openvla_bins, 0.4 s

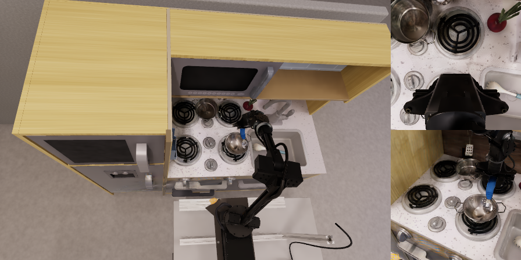R 182 -18 932, -20 11 97, 97 -11 21, 22. Camera 1005, 13 -37 -92

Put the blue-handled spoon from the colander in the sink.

170 135 131 108 127 150 90
